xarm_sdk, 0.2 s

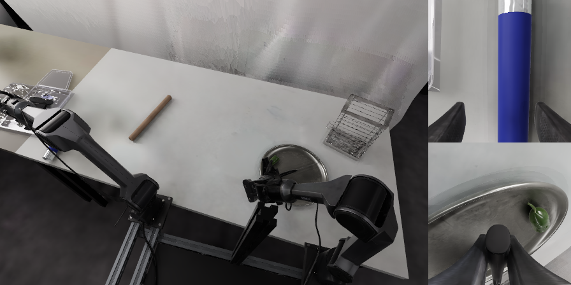R 232 -91 51, 61 -17 -78, 72 54 44, 16. L 147 801 78, 21 20 -96, 15 -97 -17, 58. Camera -183 20 833, 53 16 -83, 30 -95 1
right.set_servo_cartesian([231.9, -90.7, 51.0, 150.5, 27.0, 112.8])
right.set_gripper_position(141)
left.set_servo_cartesian([146.9, 800.7, 78.1, -169.9, -13.7, 6.3])
left.set_gripper_position(505)

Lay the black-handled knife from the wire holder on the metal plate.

right.set_servo_cartesian([234.9, -89.0, 32.9, 149.7, 26.0, 112.4])
right.set_gripper_position(0)
left.set_servo_cartesian([155.3, 796.1, 54.5, -171.6, -15.0, 6.3])
left.set_gripper_position(495)
